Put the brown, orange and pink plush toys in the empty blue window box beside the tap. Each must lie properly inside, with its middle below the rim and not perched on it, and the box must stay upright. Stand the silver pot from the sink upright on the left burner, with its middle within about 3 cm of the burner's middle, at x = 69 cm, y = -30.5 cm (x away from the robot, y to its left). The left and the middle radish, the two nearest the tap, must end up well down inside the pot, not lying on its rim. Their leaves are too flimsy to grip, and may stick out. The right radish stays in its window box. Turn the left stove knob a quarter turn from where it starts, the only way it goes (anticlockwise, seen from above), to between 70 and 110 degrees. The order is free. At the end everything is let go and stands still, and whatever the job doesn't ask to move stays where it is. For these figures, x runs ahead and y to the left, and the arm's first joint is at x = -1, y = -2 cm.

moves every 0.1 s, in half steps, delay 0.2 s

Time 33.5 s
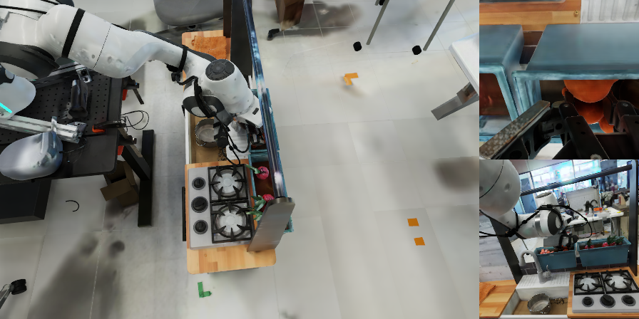C564 R519713375537593499492504600033e385612385

hold
hold
R502498501500504500524
R502498501500504500524
R502500501500502500524
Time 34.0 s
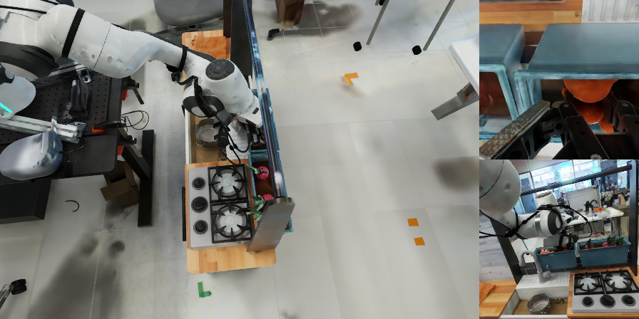C564 R519713375537593498491505599033e385612385

R502500501500502500516
R500502500500502500507
hold
hold
hold
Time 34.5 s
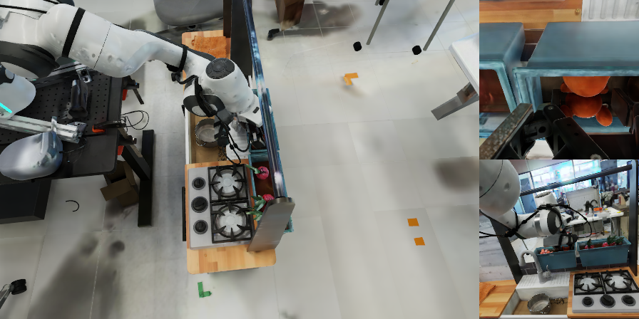C564 R519712375537593498492505600057e385613386

hold
hold
hold
hold
R496474499
R490448497
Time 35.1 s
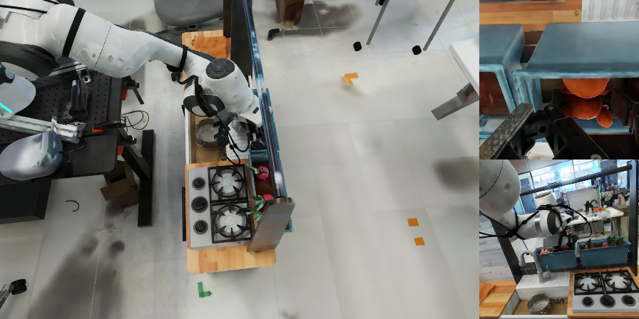C564 R519713375537593498493505600057e385612385

R474402495
R456366495501502502500
R407380478505516512500
R363408462510528519500
R322472447513544528500
R295520436516554535500
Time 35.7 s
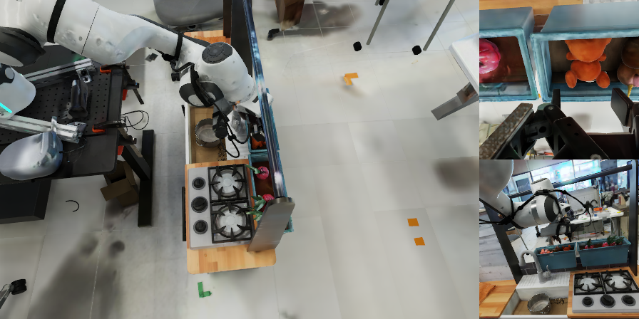C564 R519698373539592496498505600057e383600384

R292562435518560536494
R301580440520562536494
R314590443520562534494
R326592446520562534500
R344596455519556530500
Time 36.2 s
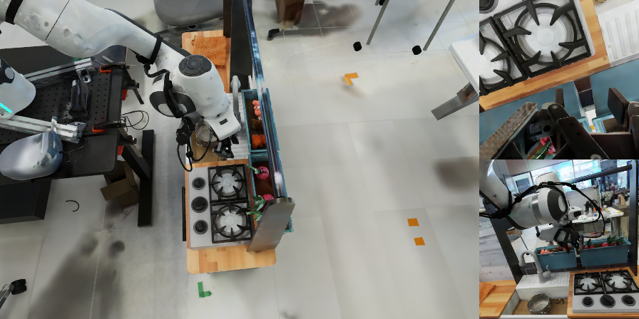C564 R491705358521598493531500595051e377584379

R363602462518552527500
R396610479515538521500
R423620492512528516500
R452614508510516509500
R476604512509510504500
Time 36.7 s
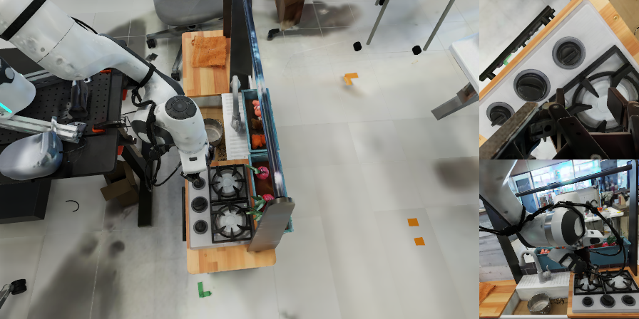C564 R467725346503600496560501580050e376587375

R496582514506506500500
R505564512507504498500
R508538508505502497500
R508518508
R506506510505502497460
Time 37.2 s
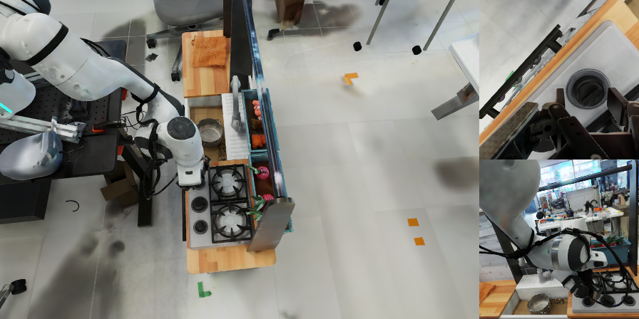C564 R461742346499600498564502577050e379598373

R504500509504502499460
R501500511504502499460
R496500507504502499464
R495502505504502499466
R497502505504502499466
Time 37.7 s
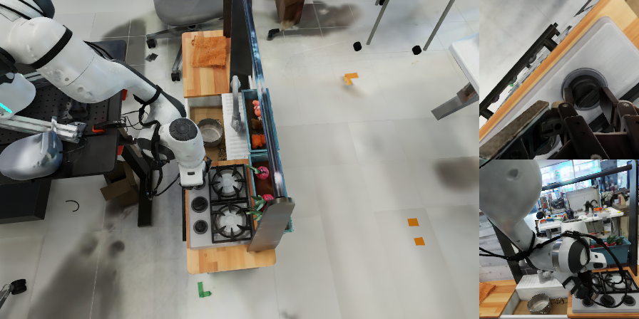C564 R463743347500600498564502577035e379600373

R497502505504502499466
R497502505
R497502505
R497502505
R497502505
R497502505
R497502505
R497502505
R495502505
R497502505
R495502505
R497502505
R497502505
R497502505504486499490
R495502505504470499490
R495502505504446501490
R495502505504428501490
R495502505506414502490
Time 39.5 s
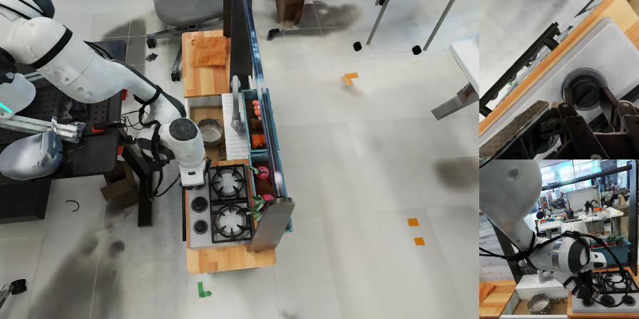C564 R463743347500600498559502581035e379600373

R495502505506408502490
R495502503506406502490
R495502503506404502490
R495502503506404502490
R495502503506402502490
